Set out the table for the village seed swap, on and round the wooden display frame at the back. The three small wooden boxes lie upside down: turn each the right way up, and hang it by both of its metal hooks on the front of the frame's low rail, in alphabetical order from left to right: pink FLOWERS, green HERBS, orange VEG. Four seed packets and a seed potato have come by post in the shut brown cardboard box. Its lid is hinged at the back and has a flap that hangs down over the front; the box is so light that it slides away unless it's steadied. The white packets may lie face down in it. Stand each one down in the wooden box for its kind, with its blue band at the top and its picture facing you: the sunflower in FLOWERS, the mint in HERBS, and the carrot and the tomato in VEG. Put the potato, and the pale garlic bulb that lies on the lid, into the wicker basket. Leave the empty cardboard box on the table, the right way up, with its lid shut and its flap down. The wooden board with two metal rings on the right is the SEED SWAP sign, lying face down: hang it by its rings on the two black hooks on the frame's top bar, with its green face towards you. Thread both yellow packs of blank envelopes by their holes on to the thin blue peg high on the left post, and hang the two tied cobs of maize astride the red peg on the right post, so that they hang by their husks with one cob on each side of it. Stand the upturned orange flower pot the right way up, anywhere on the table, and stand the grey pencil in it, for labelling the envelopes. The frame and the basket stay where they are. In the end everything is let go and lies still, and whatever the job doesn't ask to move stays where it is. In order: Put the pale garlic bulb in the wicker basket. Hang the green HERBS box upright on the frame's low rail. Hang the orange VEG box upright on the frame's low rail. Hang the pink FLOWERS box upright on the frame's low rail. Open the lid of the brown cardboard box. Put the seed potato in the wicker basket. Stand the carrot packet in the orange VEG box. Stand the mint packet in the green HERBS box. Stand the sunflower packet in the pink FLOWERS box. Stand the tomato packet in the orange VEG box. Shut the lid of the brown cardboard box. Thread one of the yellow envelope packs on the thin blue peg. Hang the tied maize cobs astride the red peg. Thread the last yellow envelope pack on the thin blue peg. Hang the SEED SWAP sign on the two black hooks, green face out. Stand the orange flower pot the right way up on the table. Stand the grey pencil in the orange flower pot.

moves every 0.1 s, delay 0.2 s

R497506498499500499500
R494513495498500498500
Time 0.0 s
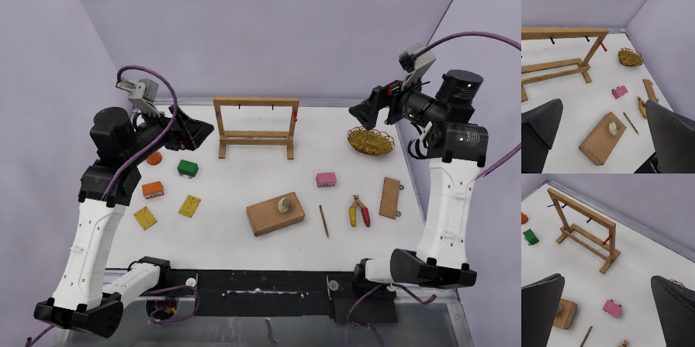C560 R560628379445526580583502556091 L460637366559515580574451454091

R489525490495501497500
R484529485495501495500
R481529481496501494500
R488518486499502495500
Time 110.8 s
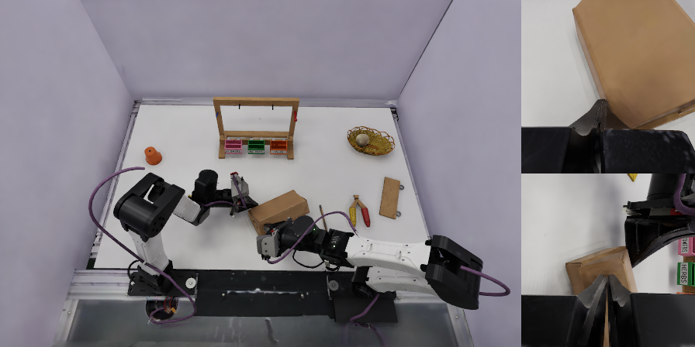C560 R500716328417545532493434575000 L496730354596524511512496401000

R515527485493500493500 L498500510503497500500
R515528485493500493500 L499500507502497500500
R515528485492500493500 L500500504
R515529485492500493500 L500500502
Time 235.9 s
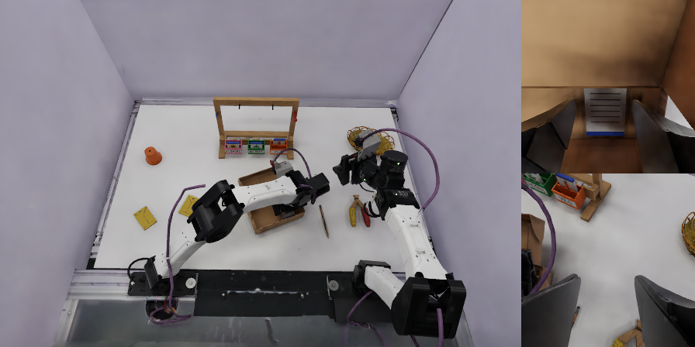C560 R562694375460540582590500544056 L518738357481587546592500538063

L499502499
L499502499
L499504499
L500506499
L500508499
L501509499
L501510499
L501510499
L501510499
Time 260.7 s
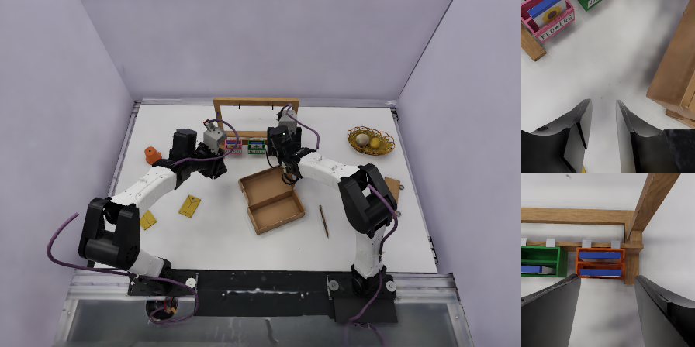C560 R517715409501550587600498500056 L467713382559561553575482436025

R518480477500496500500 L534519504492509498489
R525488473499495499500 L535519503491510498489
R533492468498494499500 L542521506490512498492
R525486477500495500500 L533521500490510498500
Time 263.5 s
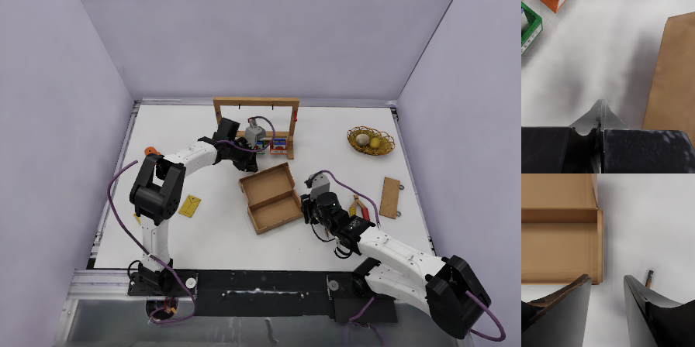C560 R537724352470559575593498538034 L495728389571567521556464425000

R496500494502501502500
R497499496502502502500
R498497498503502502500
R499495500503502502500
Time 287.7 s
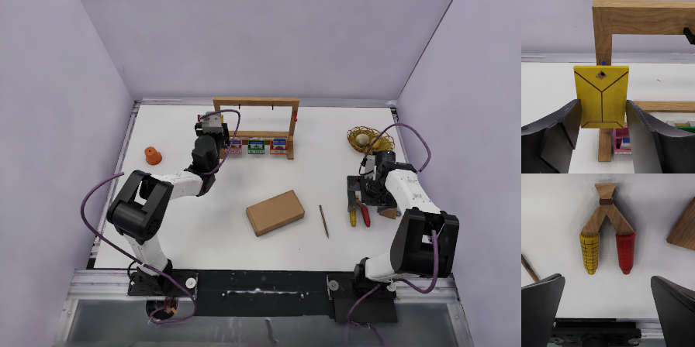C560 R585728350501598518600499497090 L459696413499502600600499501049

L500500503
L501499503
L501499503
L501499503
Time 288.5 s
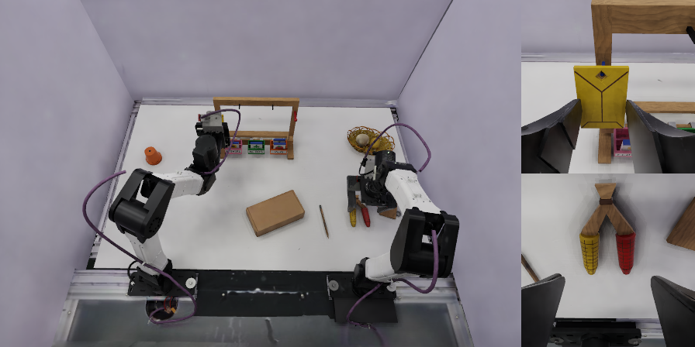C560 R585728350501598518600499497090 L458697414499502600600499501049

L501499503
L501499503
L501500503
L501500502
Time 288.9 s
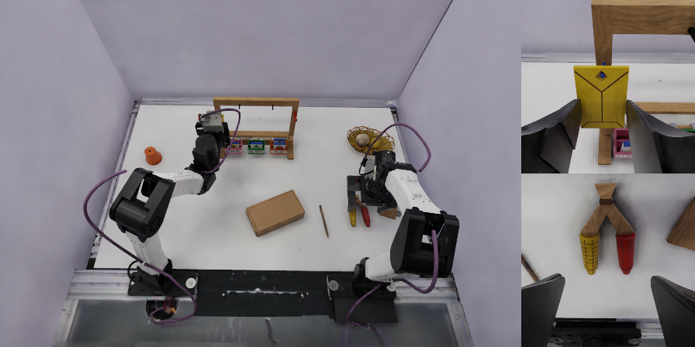C560 R585728350501598518600499497090 L458697415499502600600499501049

L500500502
hold
hold
hold
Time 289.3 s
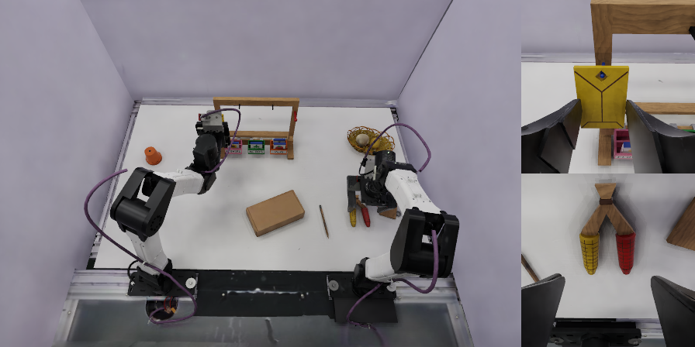C560 R585728350501598518600499497090 L458697415499502600600499501049

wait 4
L500501502
L500502505
L500503507
L500504508
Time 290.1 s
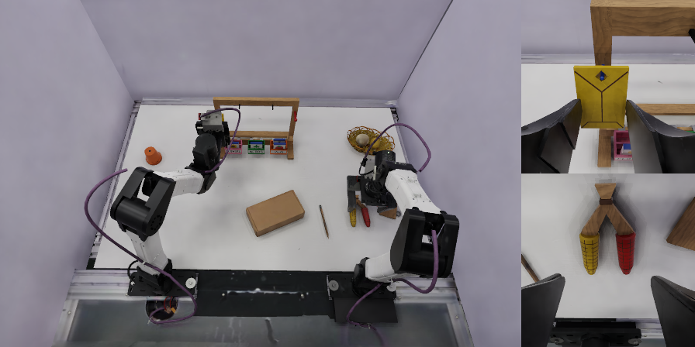C560 R585728350501598518600499497090 L459697416500502600600499500049

L500504508
L500503508
L500502506
L501501504
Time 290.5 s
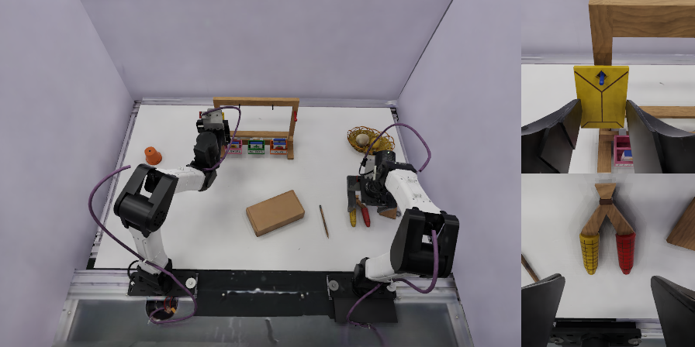C560 R585728350501598518600499497090 L459698418499502600600499501049

L501500502
hold
hold
hold
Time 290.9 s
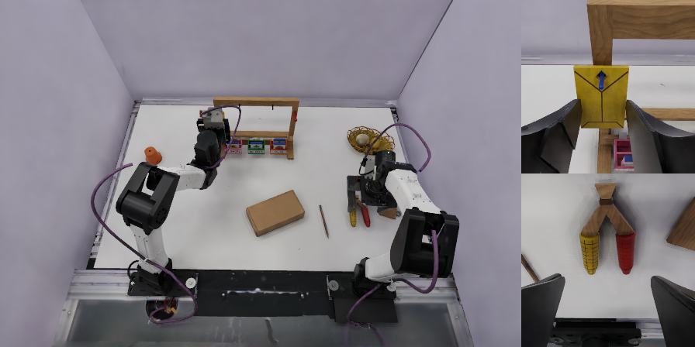C560 R585728350501598518600499497090 L459699420499502600600499501049

hold
R500506501 L500500500500500500516
R500512501 L500500500501500500516
R500522502500498500500 L500500499500500500514
R499530501
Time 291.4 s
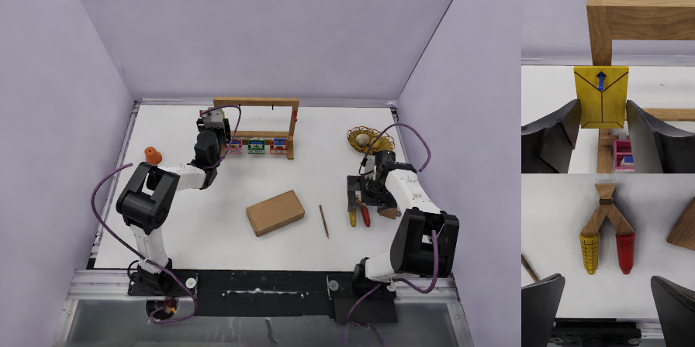C560 R585728350501598518600499497090 L459699420499502600600499501056

R499535500500497500500 L500502492
R499533503501497500500 L500501486
R499523505502497499500 L500501485
R499514505503497499500 L499500480
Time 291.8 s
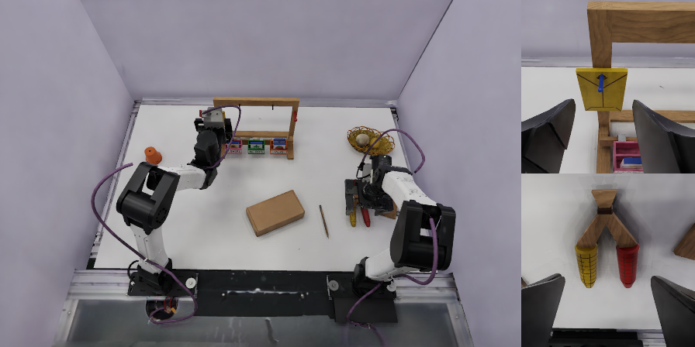C560 R585735350501599516600499497090 L459698420499501600600499501064

R499509503502497499500 L499493479
R499507500501497500500 L500490478
R498507498500497500500 L502488479
R498508497500497500500 L502490481
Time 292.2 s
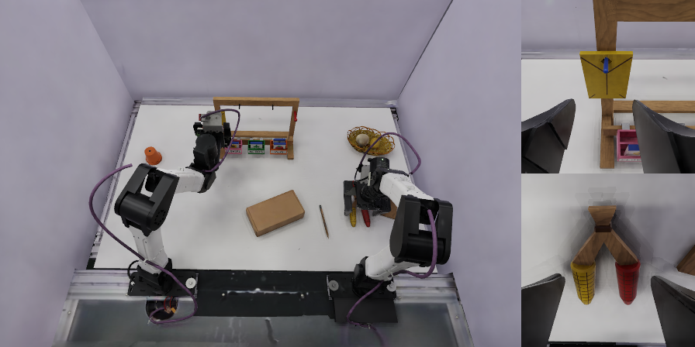C560 R585739352501598519600499497090 L458701417500504600600500500064

R497508496499497500500 L500493482
R498507495499497500500 L499494483
R498506496499497500500 L499494482
R498506496 L499493484
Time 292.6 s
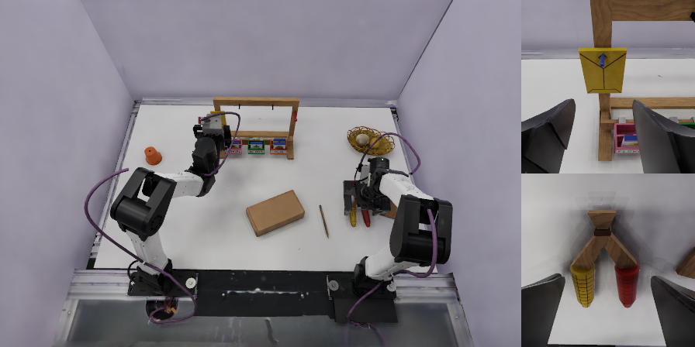C560 R585740352501598520600499498090 L458700413501503600600499499064

R497506495 L499493486
R498505496 L498494489
R499503498 L498495490
L498496490
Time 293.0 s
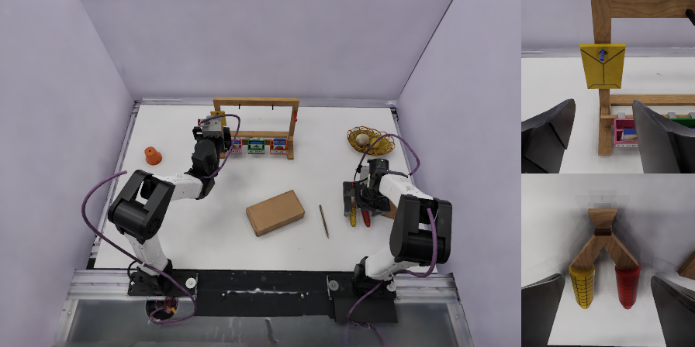C560 R585741351501598519600499499090 L459699411501503600600499499064

L499496491
L499495493
L499497496
L499500498
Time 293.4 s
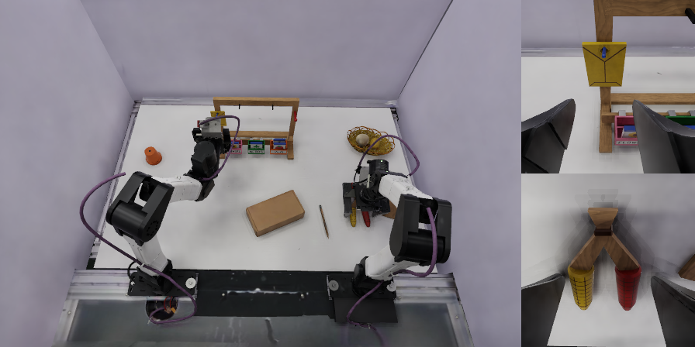C560 R586741351501598519600499500090 L458698410500502600600499500064

L499503499
L500502500
hold
hold
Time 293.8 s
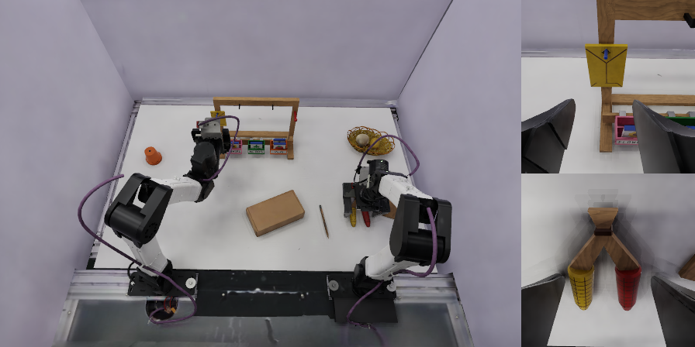C560 R586741351501598519600499500090 L458697409499502600600499501064

R499500499500500500464 L496504495497499499500
R499500499500500500464 L492507490495498498500
R499494499500500500474 L482512480490495496500
R500487499500500500488 L475516473485493495500
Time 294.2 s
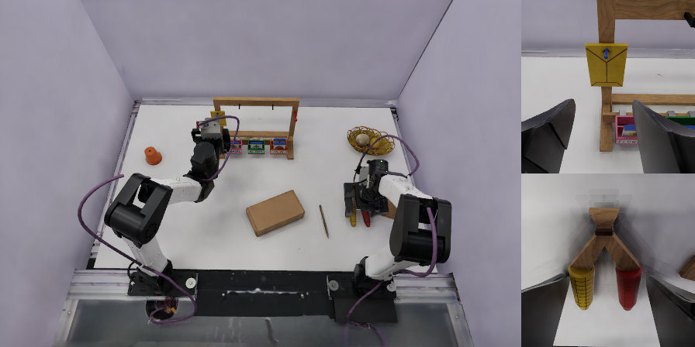C560 R585741351501598519600499500074 L458698408499502600600499501064

R500485499500500500488 L474518475485492495500
R494475504504500500488 L472523473482491495500
R489465512509500500490 L468531472479490495500
R488462517512501500490 L468534473479491496500
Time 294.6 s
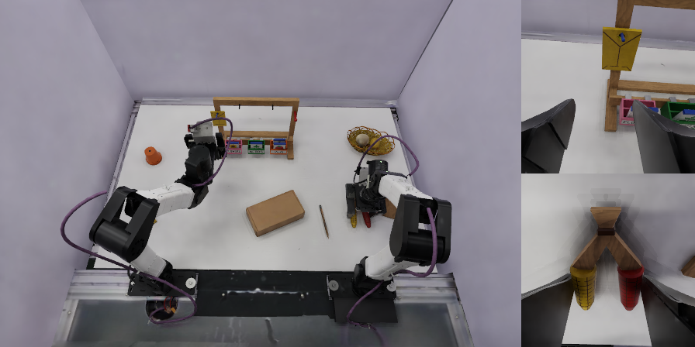C560 R585741350501599517600499500067 L453697401495509599600493505064

R484461525517502500490 L465534470479490496500
R480464529520503501490 L466534468478489496500
R480470528519503501490 L469534470479490496500
R479469533523504501490 L467533468478490496505
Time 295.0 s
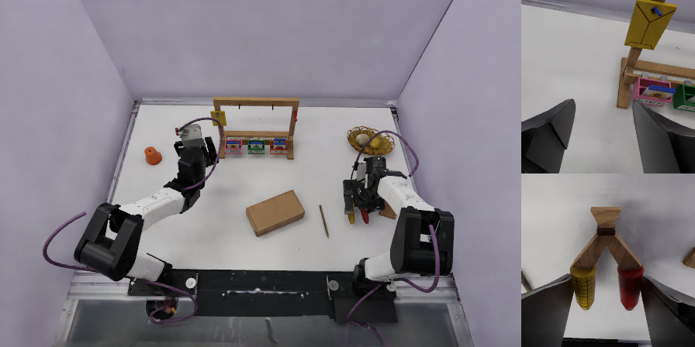C560 R581734352500597525600499503067 L446701393489524597598489514064

R479469535525505501490 L466535465477490495505
R482472532523505501490 L469534467478491496500
R482471532524505500490 L471534464478492495500
R482471534525506500490 L472535462477492494500
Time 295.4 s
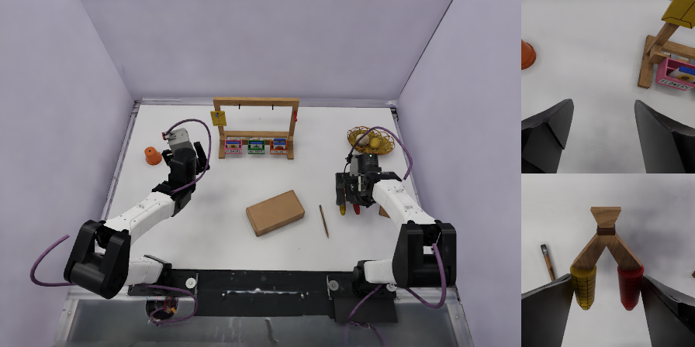C560 R572728359498591541600500505067 L437706386481538591596487525068

R484473532523506500490 L474533464478493494500
R483469534525507500490 L473533462477493494500
R483466536527507501490 L474533460477493493500
R486467534526507501490 L477531463478494493500
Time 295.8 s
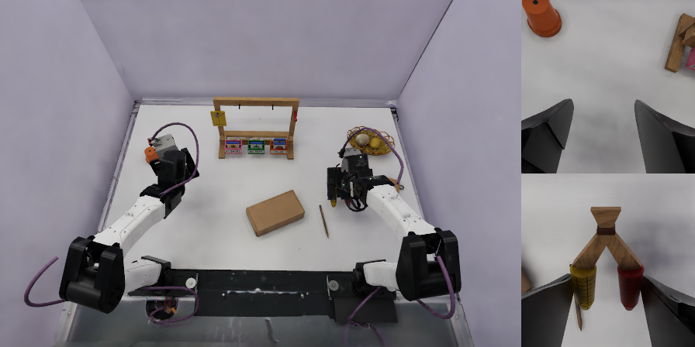C560 R565723365497583555600500506067 L428711377476552582593487536068

R484464536527507501490 L476530461478494493500
R483461538529507502490 L476530459477494492500
R484463535527507502490 L478527462479494493500
R483462536528507503490 L478527460478494492500
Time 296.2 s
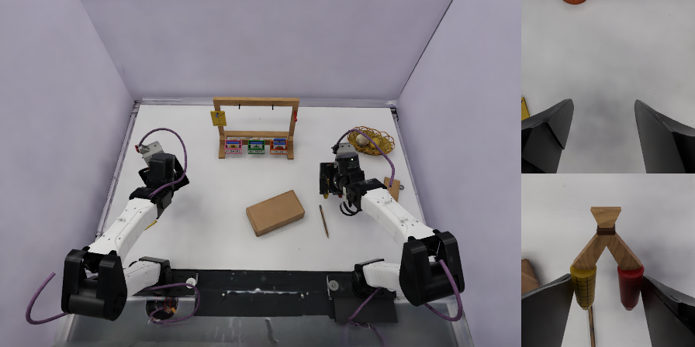C560 R558719371497573569600499506067 L420716369473565571589488545068

R483459538529508503490 L479526459478494492500
R485462535527507503490 L481523463480495492500
R483462536528507503490 L480522461479495492505
R483461536528507503490 L480522461479496491505
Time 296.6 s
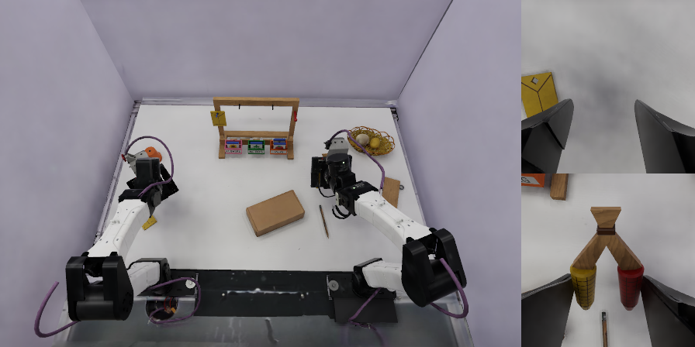C560 R551713378496558581600498506067 L411722359471577557583491555068

R485461533527507504490 L481520464480496492500
R482457535529507504490 L482520464480496492500
R481453536532507504490 L484518466480497491500
R485456532528506504490 L488513473484498492500
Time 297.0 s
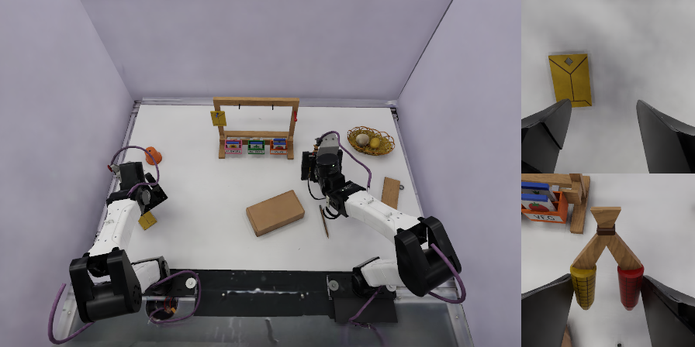C560 R544709385496543590600498506067 L403727350471586542577495563072

R483454532529506504490 L493509480487500494500
R483448533531506505490 L499505487491502495500
R485451528528506505490 L500503490493502495500
R484449528528505506490 L500502492494501496500
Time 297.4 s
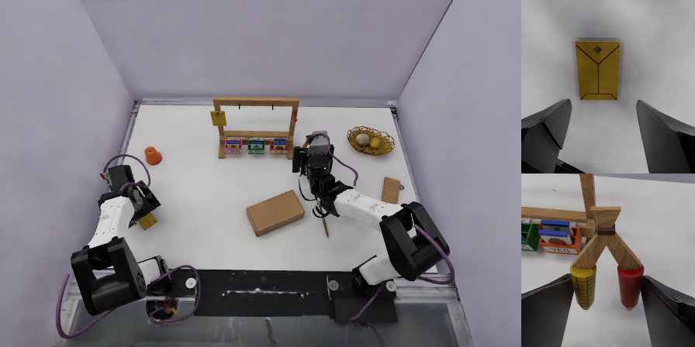C560 R537705392496526596600496505067 L399731343473591531574499567072

R486442528529505507490 L501501494495501496500
R485439529529505508490 L502501495495501496500
R488444524525505508490 L502501496495501496500
R493448522521505508490 L502501496495501496500
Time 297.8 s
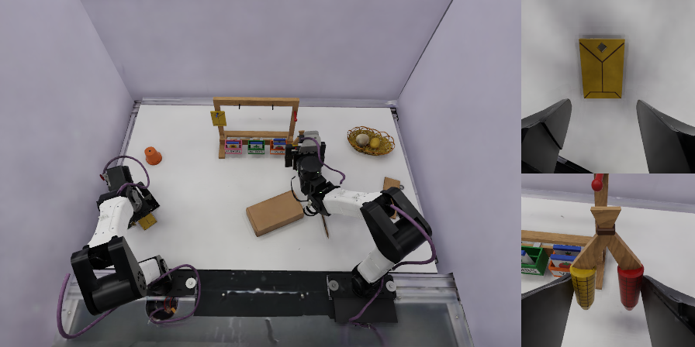C560 R531703398496511599600494505067 L398731342474592530575500567072

R498452521517505508490 L502501496496501497500
R500457521514504507490 L502501496497500498500
R502463520512504506490 L502501497
R503466518511504506490
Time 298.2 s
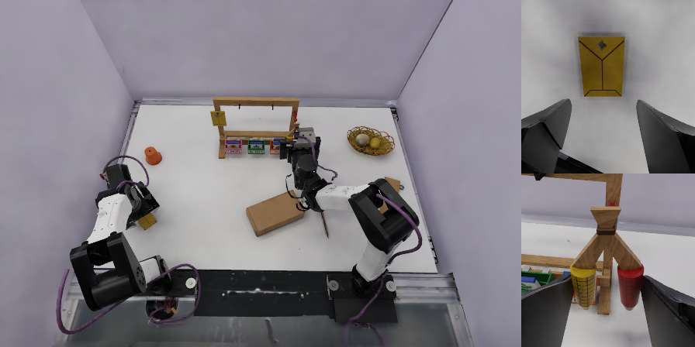C560 R527698403496499600600495504067 L399731341477593527575500566072

R502468518511503506490
R504469518510503506490
R505468519510503506490
R507468516509503506490
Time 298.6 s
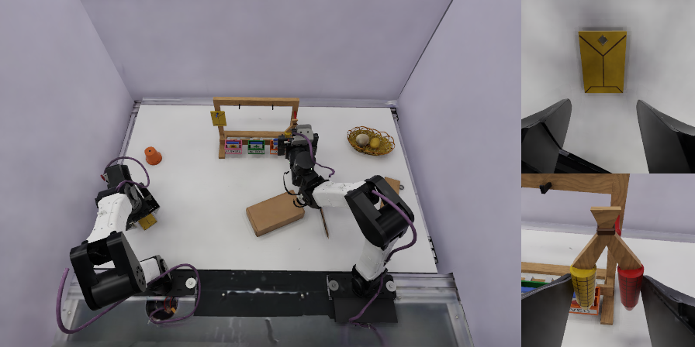C560 R526697405496497600600495504067 L399732341477594525575500566072

R506469513509503506490
R505470511509503505490
R504470510509502505490
R504470510509502505490
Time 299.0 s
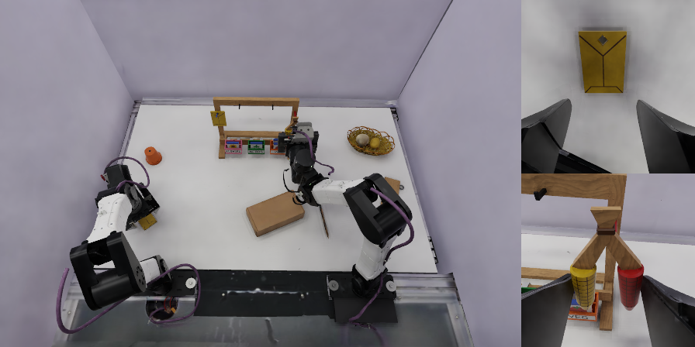C560 R526696407497496600600496502067 L399732341477594525575500566072

R505470510509502505490
R504473508508502505490
R503482505505502504490
R501491501503501502490
R501497500
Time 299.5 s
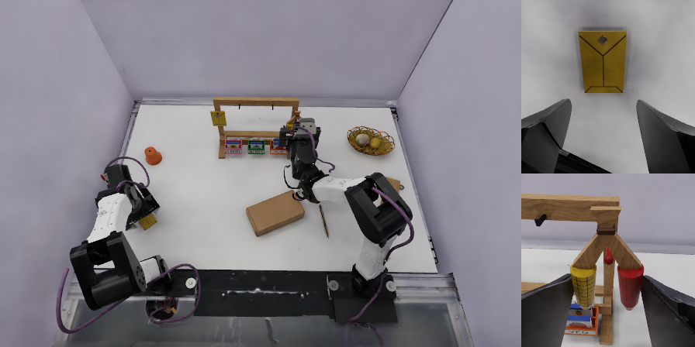C560 R527690410499490599600499501067 L399732341477594525575500566072

hold
hold
R501502499
R501502499
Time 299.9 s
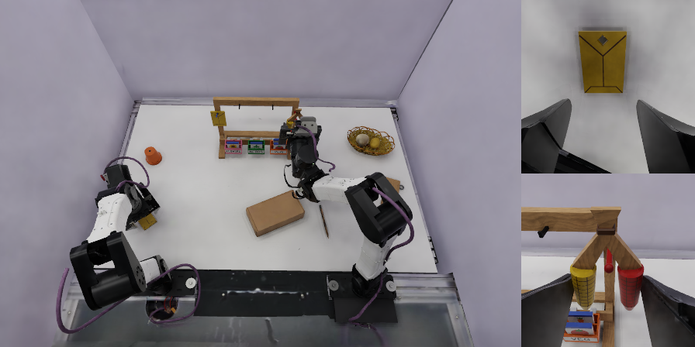C560 R527688410500487599600501501067 L399732341477594525575500566072

R500502499
R500502499
R500502500
R500502500
R500502499
R500502499
R500502500
R500502500
R500502500
R500502500
R500502500
R500503502
R500503504
R501504507
R501505510
R501504514
R500502516
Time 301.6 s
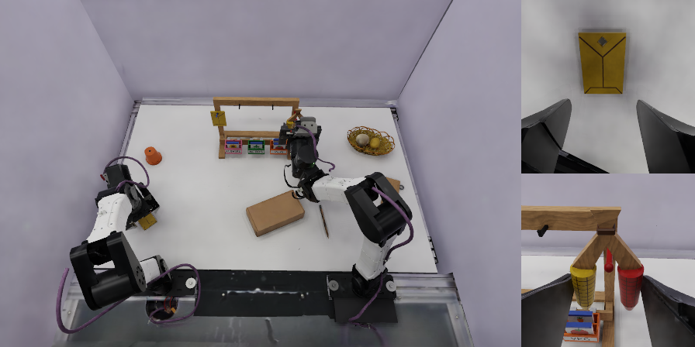C560 R527689410500488599600500500067 L399732341477594526575500566072

R499501518
R498502519
R497503519
R497505519
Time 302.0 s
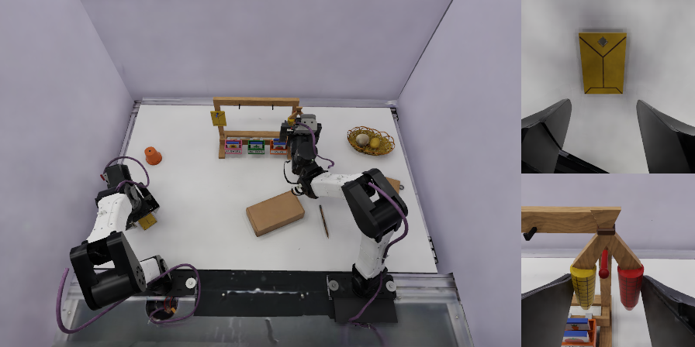C560 R528690414502488599600500498067 L399732341477594526575500566072

R496506517
R496508515
R496511511
R496511509
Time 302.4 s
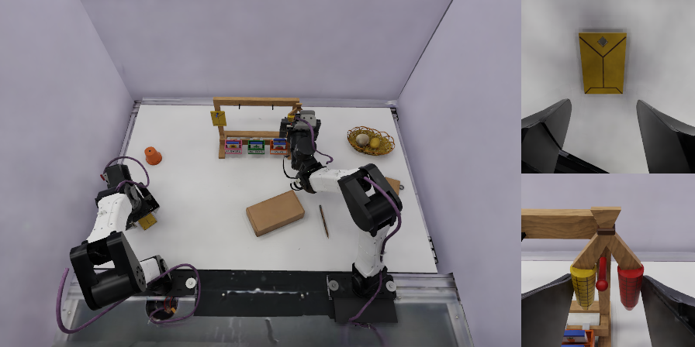C560 R528692419502488599600500498067 L399732341477594526575500566072

R497506506501497501490
R497502505502497502490
R497498504504498503490
R497500504504498503490
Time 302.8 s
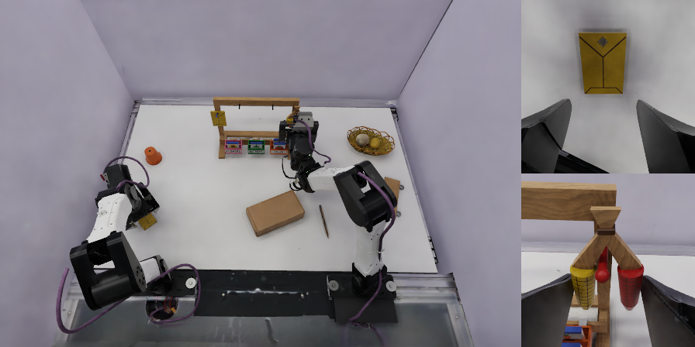C560 R528698421502492600600498498067 L399732341477594526575500566072

R497502503503498503490
R497502503503498502490
R497500502503498502490
R498500502503498502490
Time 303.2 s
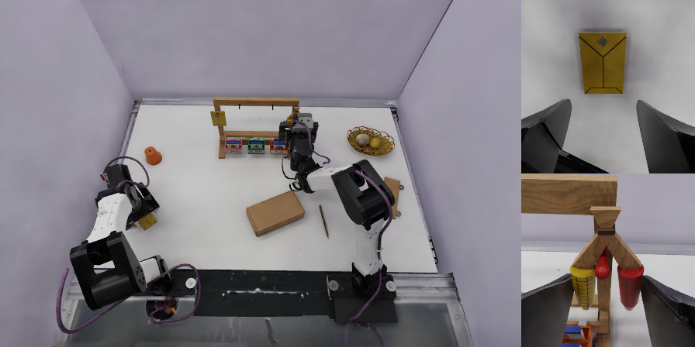C560 R528699421501491600600498498067 L399732341477594526575500566072

R498499502502498502490
R498499501502498502490
R498499501502498502490
R498499501502498502490
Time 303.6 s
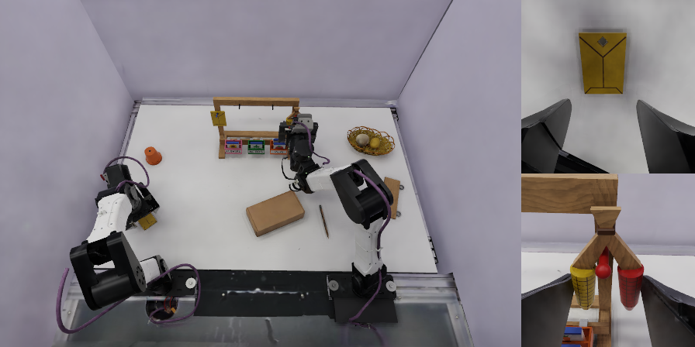C560 R528699421501490600600499499067 L399732341477594526575500566072

R498499501502498502490
R499499501
hold
hold
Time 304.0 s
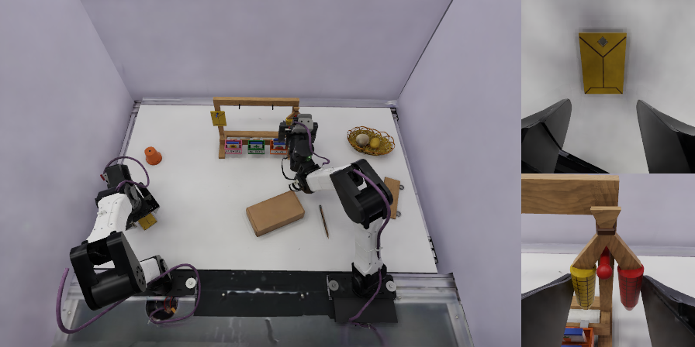C560 R528699422501489599600499499067 L399732341477594526575500566072

hold
hold
R500502500
R500502500
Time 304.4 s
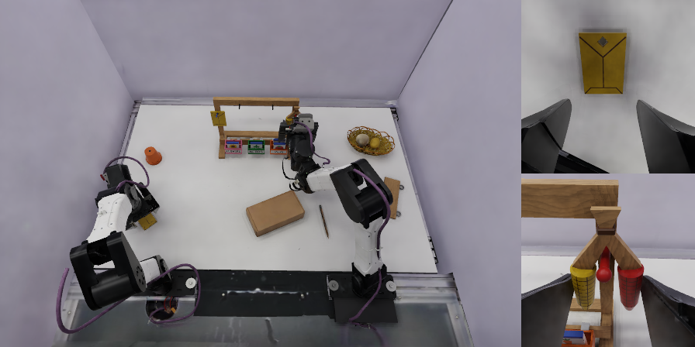C560 R528699422500488599600500500067 L399732341477594526575500566072

R500502500499500499520 L497503502
R500502500499501499520 L495505505
R500502499499501499517 L492513508
R500502499 L490517511
